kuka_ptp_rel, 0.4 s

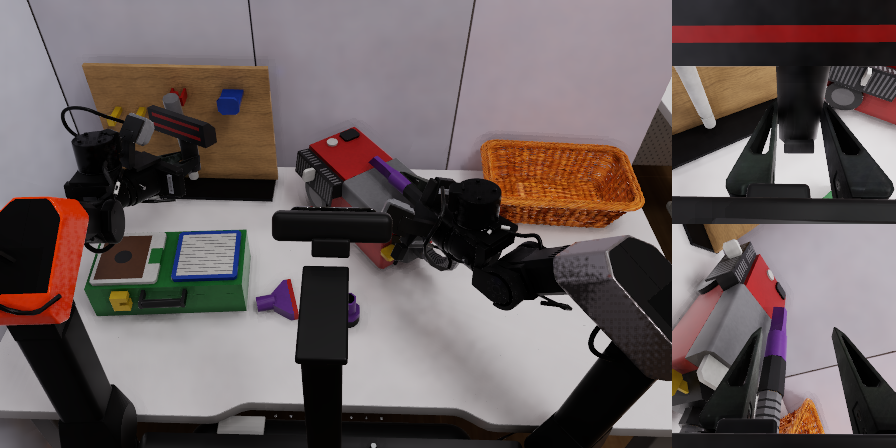R joints 39 85 -39 -39 -6 -63, 324 -107 222, 82 56 -8, 33 -36 87, 49. L joints 5 92 -49 -32 -37 1, 410 259 205, 82 -54 -19, -53 -84 10, 28. Camera -385 -19 859, 70 2 -71, 3 -100 0

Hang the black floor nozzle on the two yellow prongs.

R: PTP_REL {A1 -4.37, A2 4.34, A3 -20.93, A4 33.25, A5 1.98, A6 27.49}
R: GRIP(50.6)
L: PTP_REL {A1 6.93, A2 11.75, A3 1.95, A4 -22.51, A5 11.58, A6 -1.90}
L: GRIP(13.9)
